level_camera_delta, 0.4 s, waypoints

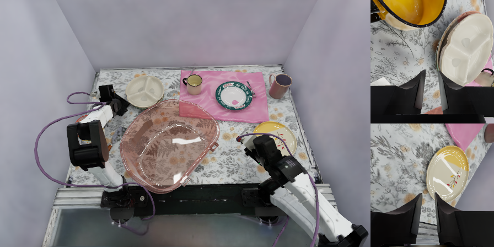R 303 850 357, -1 72 69, 67 -51 54, 23. L -324 877 621, -7 74 67, 58 -52 63, 25. Camera 952, -2 86 51, 100 3 0

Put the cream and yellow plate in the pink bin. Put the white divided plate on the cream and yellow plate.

R511529488493499484499 L501487512504497501499
